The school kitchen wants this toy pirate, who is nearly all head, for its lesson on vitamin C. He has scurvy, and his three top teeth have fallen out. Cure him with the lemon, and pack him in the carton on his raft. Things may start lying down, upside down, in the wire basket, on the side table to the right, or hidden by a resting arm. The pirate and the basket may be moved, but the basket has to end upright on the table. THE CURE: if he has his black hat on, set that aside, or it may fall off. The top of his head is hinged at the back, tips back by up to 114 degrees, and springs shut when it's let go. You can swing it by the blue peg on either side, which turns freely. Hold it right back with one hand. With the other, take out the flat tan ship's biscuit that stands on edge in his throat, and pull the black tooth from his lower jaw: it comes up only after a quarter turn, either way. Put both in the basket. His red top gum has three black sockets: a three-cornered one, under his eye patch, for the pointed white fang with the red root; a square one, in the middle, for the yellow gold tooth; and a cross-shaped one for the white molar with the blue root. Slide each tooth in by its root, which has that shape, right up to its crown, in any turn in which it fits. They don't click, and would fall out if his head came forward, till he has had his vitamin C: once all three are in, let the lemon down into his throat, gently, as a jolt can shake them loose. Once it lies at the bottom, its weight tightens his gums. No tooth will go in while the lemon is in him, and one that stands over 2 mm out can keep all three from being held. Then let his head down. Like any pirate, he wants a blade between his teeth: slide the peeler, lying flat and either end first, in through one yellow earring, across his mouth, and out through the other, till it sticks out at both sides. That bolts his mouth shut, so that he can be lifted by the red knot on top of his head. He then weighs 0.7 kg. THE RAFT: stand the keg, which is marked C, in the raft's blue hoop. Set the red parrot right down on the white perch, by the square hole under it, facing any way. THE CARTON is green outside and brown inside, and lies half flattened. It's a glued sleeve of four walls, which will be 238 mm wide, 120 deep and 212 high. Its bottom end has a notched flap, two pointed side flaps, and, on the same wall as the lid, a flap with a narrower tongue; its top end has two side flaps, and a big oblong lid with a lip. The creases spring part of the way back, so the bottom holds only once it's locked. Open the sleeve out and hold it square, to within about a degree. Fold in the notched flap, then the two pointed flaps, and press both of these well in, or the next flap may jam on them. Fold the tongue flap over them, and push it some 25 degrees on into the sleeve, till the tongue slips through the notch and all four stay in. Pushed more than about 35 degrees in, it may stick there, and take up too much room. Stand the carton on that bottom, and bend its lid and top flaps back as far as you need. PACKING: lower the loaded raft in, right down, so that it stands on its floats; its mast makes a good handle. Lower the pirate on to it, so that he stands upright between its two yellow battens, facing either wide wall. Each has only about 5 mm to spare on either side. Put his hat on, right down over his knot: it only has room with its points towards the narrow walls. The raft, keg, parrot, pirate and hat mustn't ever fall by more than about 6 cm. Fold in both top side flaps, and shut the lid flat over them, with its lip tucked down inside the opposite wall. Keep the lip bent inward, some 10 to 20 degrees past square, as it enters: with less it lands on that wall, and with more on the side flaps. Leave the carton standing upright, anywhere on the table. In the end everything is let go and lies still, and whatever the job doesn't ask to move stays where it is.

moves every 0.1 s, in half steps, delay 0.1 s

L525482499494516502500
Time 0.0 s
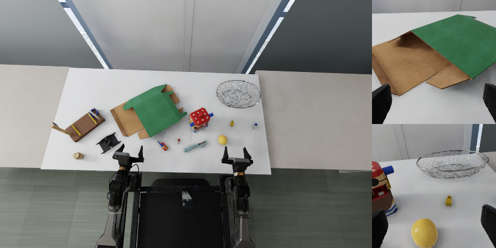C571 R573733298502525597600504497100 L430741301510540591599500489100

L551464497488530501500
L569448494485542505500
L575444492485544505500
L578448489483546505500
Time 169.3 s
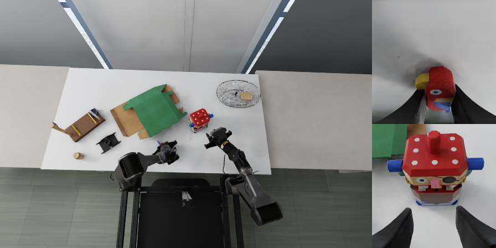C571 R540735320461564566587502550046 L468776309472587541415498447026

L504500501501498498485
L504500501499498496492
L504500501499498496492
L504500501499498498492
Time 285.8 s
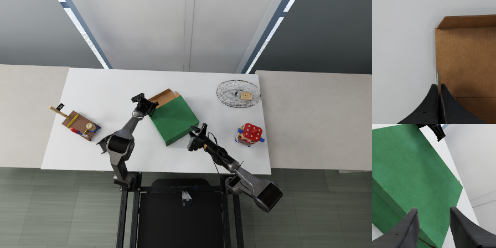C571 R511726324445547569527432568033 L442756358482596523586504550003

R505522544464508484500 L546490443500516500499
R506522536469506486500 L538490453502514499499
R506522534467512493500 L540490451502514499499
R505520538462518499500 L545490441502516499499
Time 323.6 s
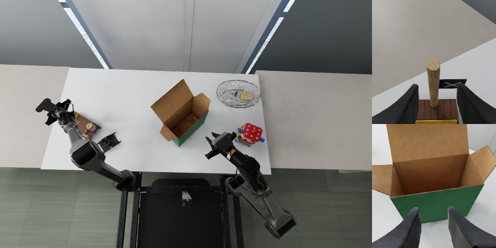C571 R531691304448554566579499562029 L320725349429556542551501586042

R495448510514502513500 L488490503
R494448508514502513500 L488490503
R494448508515502514500 L488490503
R494448508515502514500 L488490503
R494450508515502514500 L488490501
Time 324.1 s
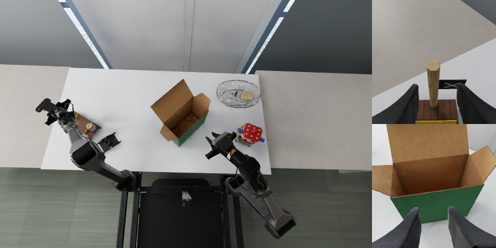C571 R531691304448554566578499562030 L319725349429556542551500586042

R494450508515502514500 L492492500
R493450511515502514500 L496494501
R493450511512502513500
R493450511514502513500
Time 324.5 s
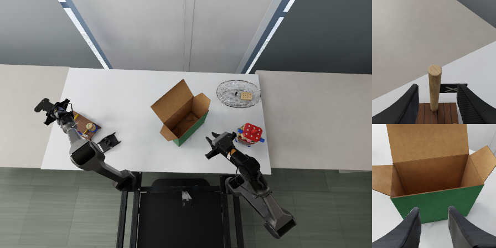C571 R531691304448554566578499562030 L319724349428555543551500586042

R494450508515502514500
R500500500500500500500 L500500500
hold
R498492501
R496472507509502508500
R495464510513502509500
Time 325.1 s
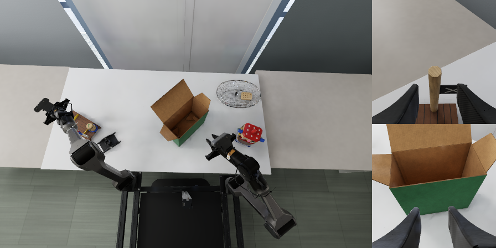C571 R531695302450559563578499563030 L318724349428555543551500586042

R495462510514502511500
R495462510512502511500
R495462512512502511500
R493462511512502511500
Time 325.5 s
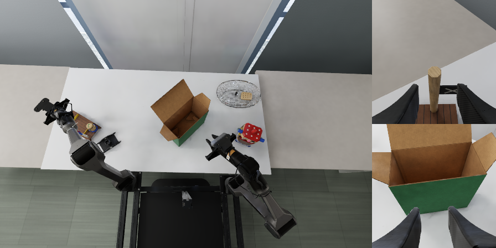C571 R532695302450560563578498563030 L318724349428555543551500586042

R493460511512502511500
R493460511512502513500
R493460511512502513500 L487510506
R492460509512502513500 L476518511
R493460511512502513500 L472518512
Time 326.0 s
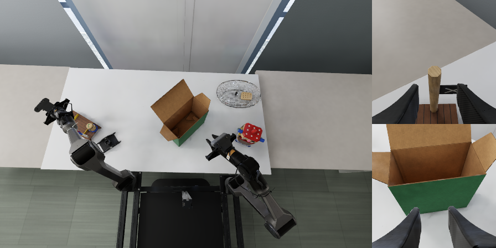C571 R532696302450560563578498563030 L317726350428555543551500586042

R493462511512502513500 L472512512
R493462511512502511500 L477504513
R493460511512502511500 L479502513
R493458511512502513500 L483502511
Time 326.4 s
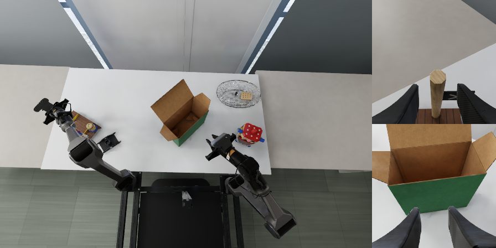C571 R532696302450560563578498563030 L314729351428555542551500586042

R493458511512502513500 L488498508
R493458511512502513500 L488498508
R493460511512502513500 L486498508
R493458511512502513500 L484502511
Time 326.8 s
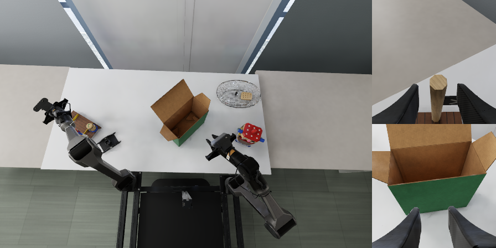C571 R532696302450560563578498563030 L312730352428555542551500586042

R493458511512502513500 L488500508
R493460511512502513500 L492498507502498501460
R493460511512502513500 L495492504502498501460
R491460511512502513500 L497490503502500501473
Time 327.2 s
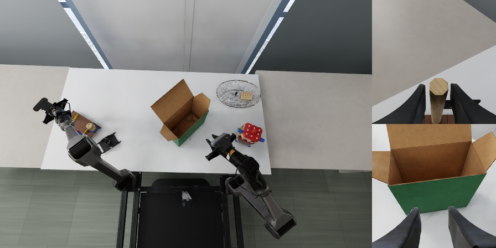C571 R532696302450560563578498563030 L311731353428556542551500586017

R491460511512502511500 L497490505501500502485
R493460511512502513500 L497490505501500502485
R493458511512502513500 L497490505502500501485
R493458511512502513500 L497490505
R493460511512502513500 L497490503
R493460511512502513500 L499490504
R493460512512502513500 L497490505
R493460512512502511500 L497490503
R493460511512502511500 L499490504
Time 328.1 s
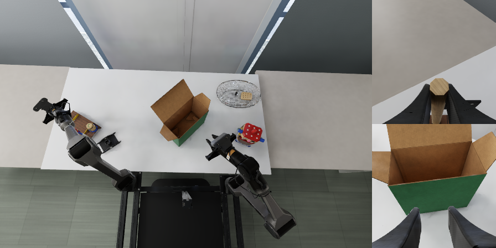C571 R532696302450560563577498563030 L311731353428556542551500586017

R493458511512502513500 L497490505
R493458511512502513500 L497490505
R493458511512502513500 L499490504
R493458511512502513500 L497490505
R493458511512504513500 L497490505
R493458511512504513500 L497490505
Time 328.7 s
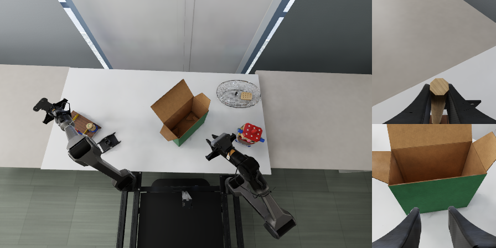C571 R532696302450560563577498563030 L311731353428556542551500586017

R493458511512504513500 L497490505
R493458512512502511500 L497492503
R493458512512502513500 L497490505
R493458511514502513500 L499490504
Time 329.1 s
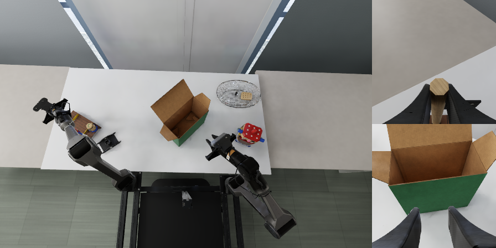C571 R532696302450560563578499563030 L311731353428556542551500586017

R493456511514502513500 L499492502
R493458511512502513500 L499492502
R490442515518504518500 L501480502
R487424519521504521500 L502468499500500500490
R485412521524504524500 L500470500
R486406523526504526500 L499474498
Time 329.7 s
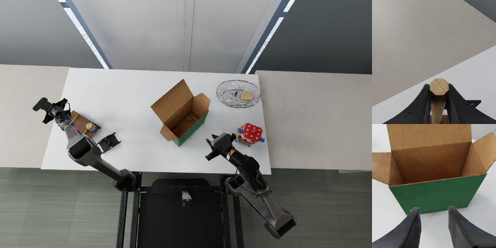C571 R531693303449557564578499563030 L311730353429557542551500586017

R487408520526504526500 L499476498
R489420518523504522500 L499478498
R490422515521504523500 L499478498
R490422515521504521500 L499476498
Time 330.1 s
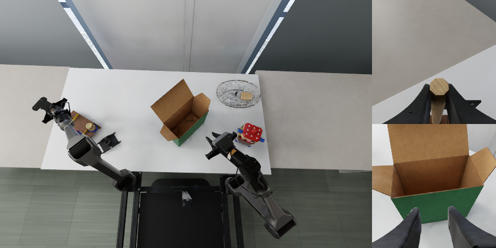C571 R531689304448553567578499562030 L311730353429557542551500586017

R490422515521504523500 L499478498
R490422515521504523500 L499478498
R490422515521504523500 L499476498
R491424513521504521500 L499478498
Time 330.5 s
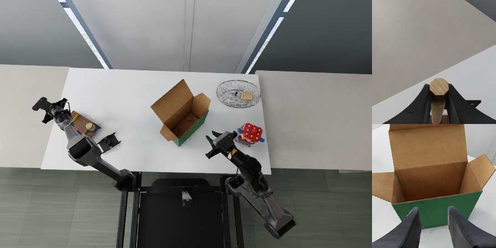C571 R530686304447550569579500562030 L311730353429557542551500586017

R491430513520504519500 L499478498
R493436511518504518500 L499478498
R495438510517504516500 L499478498
R495440510517502516500 L499476498
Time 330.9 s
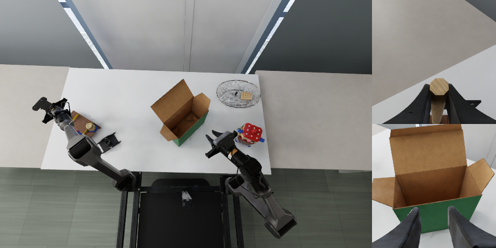C571 R530685305447548569579500561030 L311730353429557542551500586017

R495440510517502516500 L499478498
R493442511517502516500 L499478498
R493442511517502516500 L499480498
R492442509515502516500 L499480498
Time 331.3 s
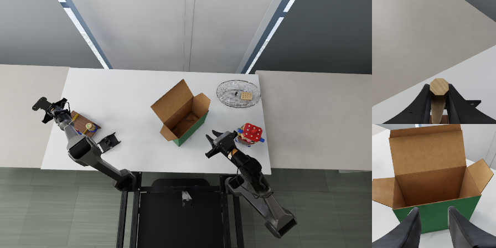C571 R530685305447548570579500561030 L311730353429557542551500586017

R495442510515502516500 L500480500
R495442510515502516500 L499482498
R493442511517502516500 L500482500
R492442509517502516500 L500482500
R492442509515502516500 L500482500
R495442510515502516500 L500482500
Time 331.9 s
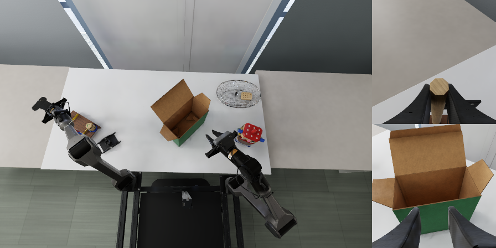C571 R530685305447548570579500561030 L311730353429557542551500586017

R495442510517502516500 L500482500
R495444510517502516500 L500484500
R495444510517502516500 L500488500
R492444509515500516500 L500492500
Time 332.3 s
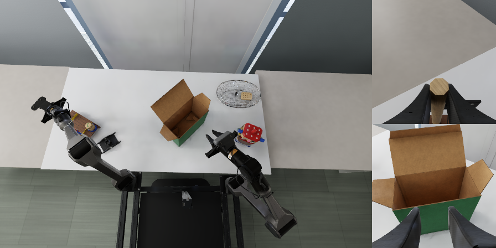C571 R530685305447548570579500561030 L311728353428556542551500586017

R492444509515500516500 L500494500
R494444508515502514500 L500494500
R494444508515502514500 L500494500
R495444510515502514500 L500496500
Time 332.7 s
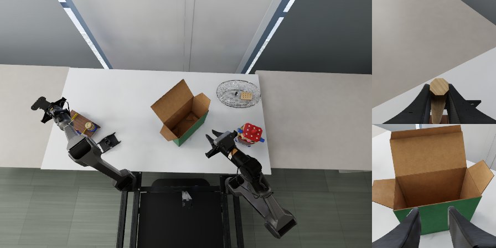C571 R530685305446547570579500561030 L311728353428556542551500586017

R495446510515502514500 L500494500
R494446508515502514500 L500494500
R494448508515502514500 L500494500
R494448508515502514500 L500496500
R495446510515502514500 L500496500
R495448510515502514500 L500494500
R495448510515502514500 L500496500
R494446508515502514500 L500494500
R494448508515502514500 L500496500
R495448510515502514500 L500496500
R500500500500500500500 L500500500
hold
R498494501
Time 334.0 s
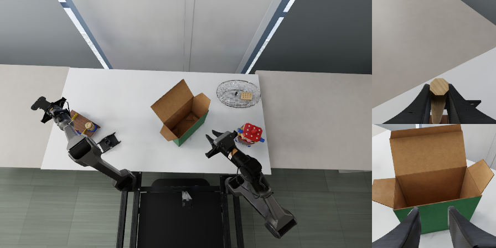C571 R530688304447551568579500561030 L311728353428556542551500586017

R496474507508502506500
R495464510511502509500
R495462510511502509500
R495462510512502511500
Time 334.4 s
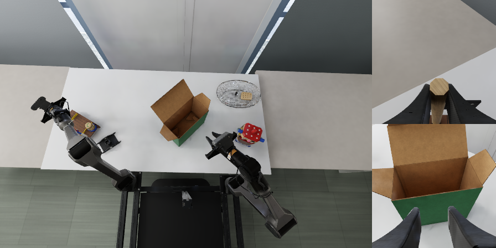C571 R530689303448553567579499562030 L310728353428556542550500586017

R495462510512502511500
R495462510512502511500 L502470501500510500490
R493462511512502511500 L507440502500518500490
R493462511512502511500 L535418513501526502490
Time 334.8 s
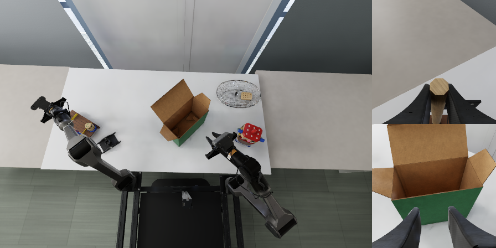C571 R531689303448553567579499562030 L311724353431556546555500583017

R495462510512502511500 L563406523501528502490
R495462510510502512500 L579424527501526502490
R493462511510502514500 L586442529500522500490
R493462511510502514500 L588458530500520500490
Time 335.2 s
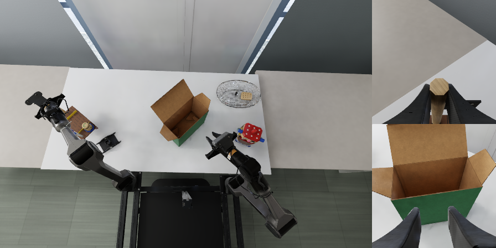C571 R531689303448553567579499562030 L320711356436554554565500576017

R493460511512502511500 L564480521499514498490
R493460511512502511500 L563484517497514497490
R493460511512502511500 L569478515497516497490
R493460511512502513500 L582472517499518498490
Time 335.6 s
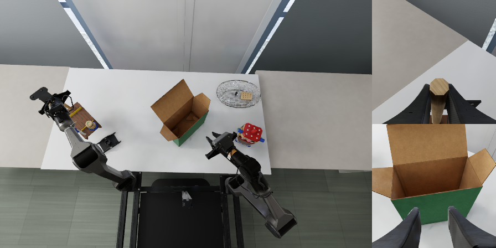C571 R531689303448553567579499562030 L331706358440554559570501571017

R493460511512502513500 L565478516499514498490
R493460511512502513500 L567478514499514498490
R493460511512502513500 L572476510499516498490
R493460511512502513500 L583472511499518498490
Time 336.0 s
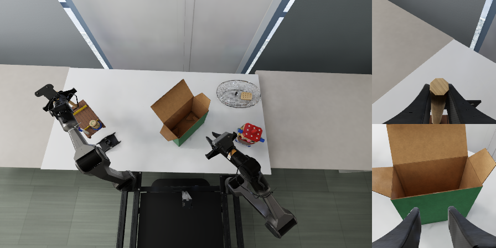C571 R530689304448553567579499562030 L343700361445553564576500565017

R494462508510502512500 L565478510499514498490
R495468506509500508500 L565478508499514498490
R497476503506500507500 L572476504498516499490
R499482502504500505500 L583472505498520499490
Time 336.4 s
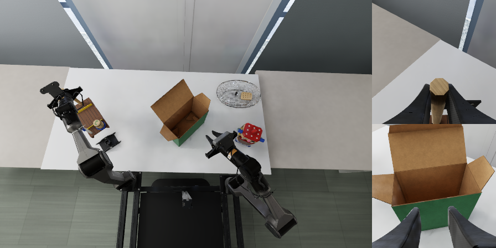C571 R530687304447550569579500561030 L354694361450553569581500559017

R499484502 L566478503498516499490
R499484502 L565478502499516498490
R499484502 L573478499499516498490
R499484502 L583472498499520498490
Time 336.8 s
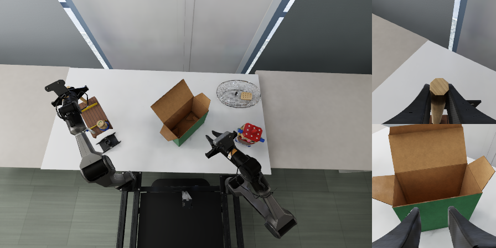C571 R530687304447550569579500561030 L362689361455552572585500553017

R499484502 L565480500498516499490
R499484502 L565478495498516499490
R499484502 L571476494498518499490
R499484502 L583466490499520498490
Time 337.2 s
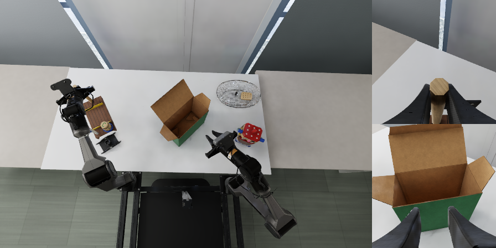C571 R530686304447549569579500561030 L375684360462553576590501545017

R499488502 L565472493499516498490
R499490502 L564472491499516498490
R499490502 L569468488500518500490
R499490502 L581460484502522499490
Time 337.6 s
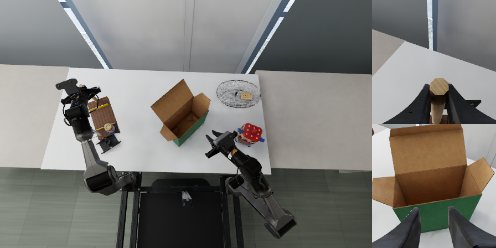C571 R530686304447549569579500561030 L383680358467553578592501538017

R499490502 L564468490502518499490
R499490502 L563468486502518499490
R499492502 L567468480500520500490
R499492502 L578462475500522500490
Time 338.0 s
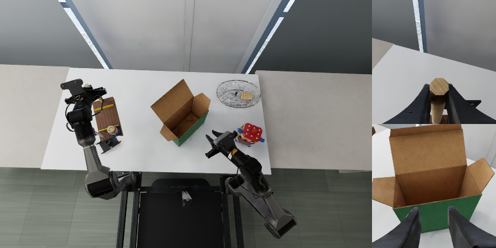C571 R530685304446549569579500561030 L395673354475552582596501528017

R499494502 L563468481500518500490
R498494501 L563468479501518498490
R498494501 L565468474499520498490
R498494501 L576464467500524500490
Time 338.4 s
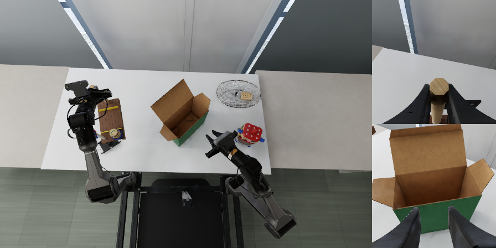C571 R530685305446548569579500561030 L403668350482551584598500521017

R501494502 L560472476500520500490
R501494502 L559472472500520500490
R498496501 L563470467500522500490
R498496501 L573466458500526500490
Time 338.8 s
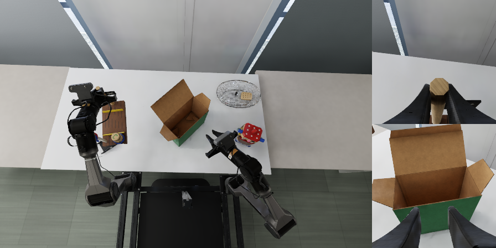C571 R530685305446548569579500561030 L412663345490551586599501512017

R498496501 L557472468501520498490
L562478469499524498490
L570482469499528498490
L583482463500532500490
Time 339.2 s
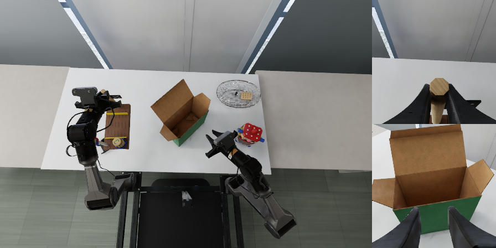C571 R530685305446548569579500561030 L423658338502550587600500498017

L565486472500524500490
L569490480500526500490
L579496485498530501490
L590498486498534501490
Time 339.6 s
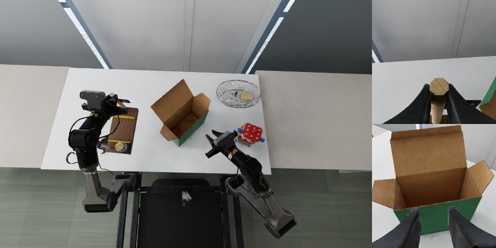C571 R530685305446548569579500561030 L433656334512549586599500486017

L595498482500536500490
L594498479500536500490
L591498477500536500490
L592500473500536500490
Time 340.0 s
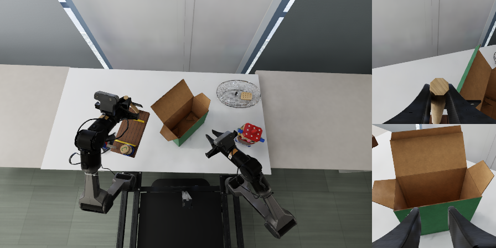C571 R530684305446547570579500561030 L447656331528550582595500468017

L593500468500536500490
L592500466500536500490
L592498481500532500490
L593498496500528500490
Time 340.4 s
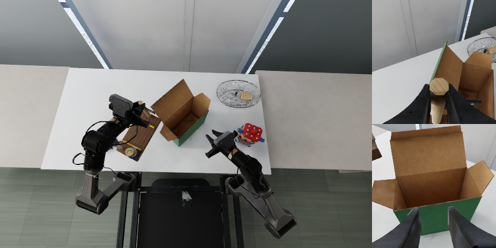C571 R530684305446547570579500561030 L464656325545549574585501448017

L596498507499524498490
L569502513499516498490
L568502526499512498490
L575500534501512498490
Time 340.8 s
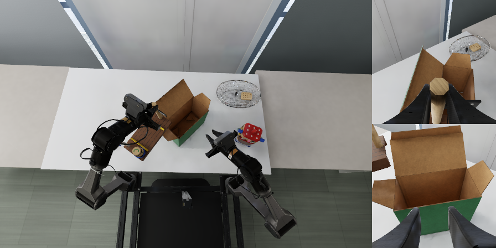C571 R530684305446547570579500561030 L473656326551549570581500441017

L588498543501512498490
L569502536501508498490
L569502536500508500490
L575500536502510499490
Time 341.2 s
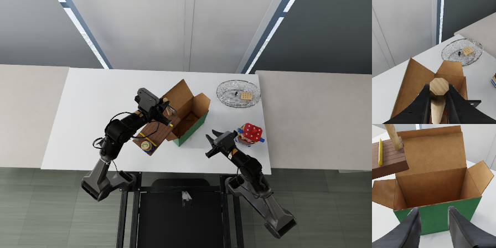C571 R530684305446547570579500561030 L486655332555549568577500437017

L587500541501512498490
L568504532499510498490
L568504534499510498490
L575502536501510498490
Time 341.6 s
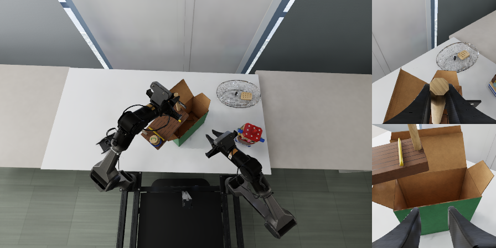C571 R530684305446547570579500561030 L495656337558548566575501434017

L589504538501512498490
L568510526498510501490
L563524529496510501490
L562530532497508503490
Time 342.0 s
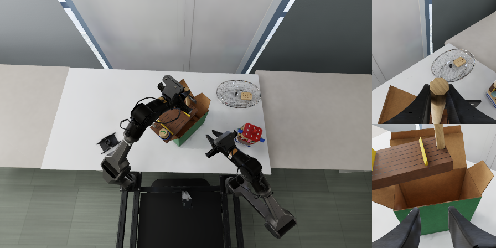C571 R530685305446548570579500561030 L506656344561547564572500431017

L565532535498508501490
L551530525497506503490
L542528521497506503490
L537524518
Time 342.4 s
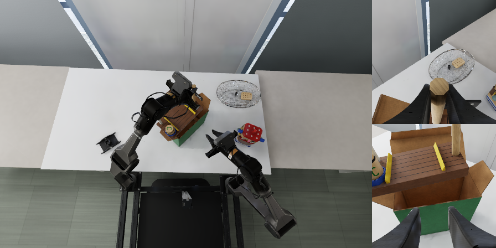C571 R530685305446548570579500561030 L513660349561548563571500430017

L532524518
L531524514
L528520510
L528516509
